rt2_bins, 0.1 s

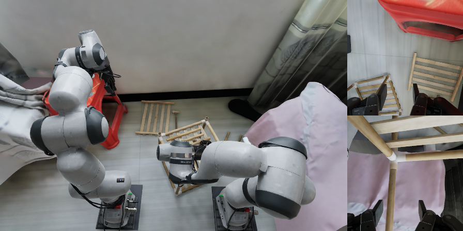R 199 -227 409, 16 -91 -39, 98 18 -1, 61. L 524 378 515, -16 -14 -98, 98 11 -18, 46. Camera -170 26 1345, 54 0 -84, 2 -100 2

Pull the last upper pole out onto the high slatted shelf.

0 125 125 130 123 127 127 84 125 117 125 125 130 123 125
